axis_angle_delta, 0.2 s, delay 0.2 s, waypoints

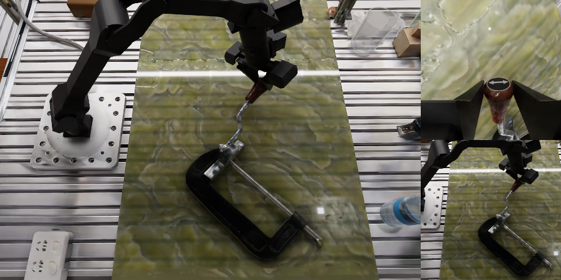R 490 98 75, 28 -18 -94, 66 -67 32, 39. Camera 354 -316 709, 0 37 -93, 100 -1 -1

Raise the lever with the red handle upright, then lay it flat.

position: 0.2 0.2 -1.8; rotation: -0.69 0.31 0.65 1.4; gripper: 3.5
